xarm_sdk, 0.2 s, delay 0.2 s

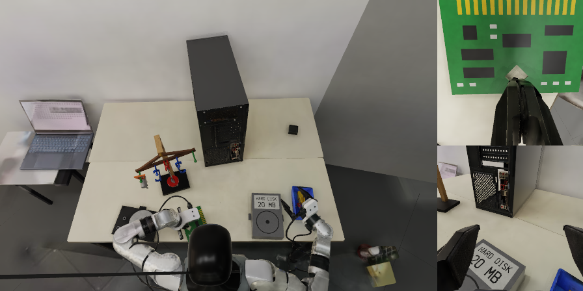R 280 -297 186, 85 52 -8, 52 -85 4, 81. L 209 123 32, 8 -26 -96, -93 -36 2, 0. Camera -83 -37 1147, 53 2 -85, -1 -100 -3
right.set_servo_cartesian([280.0, -296.5, 185.6, 152.8, -85.0, 58.7])
right.set_gripper_position(842)
left.set_servo_cartesian([209.0, 123.4, 32.4, 178.6, -15.6, -68.3])
left.set_gripper_position(0)

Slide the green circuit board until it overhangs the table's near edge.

right.set_servo_cartesian([280.0, -296.3, 185.4, 153.5, -84.9, 58.0])
right.set_gripper_position(849)
left.set_servo_cartesian([210.5, 124.6, 9.1, 179.2, -15.4, -68.1])
